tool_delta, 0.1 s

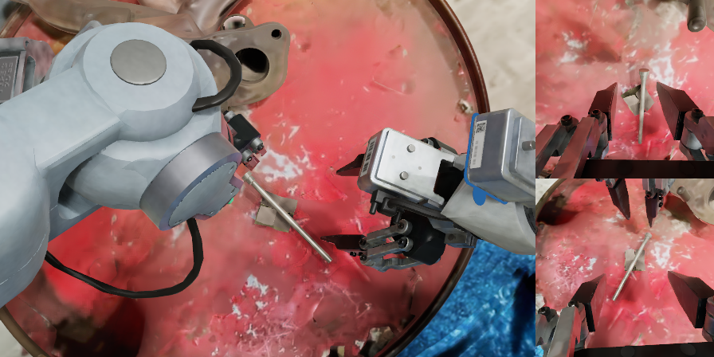R -30 597 159, -70 70 18, 25 0 97, 60. L -128 626 195, -1 98 17, 73 -11 67, 37. Camera 701, -14 94 29, 99 15 0

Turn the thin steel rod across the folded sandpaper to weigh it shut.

R500500500500500500501 L511485469499500500523
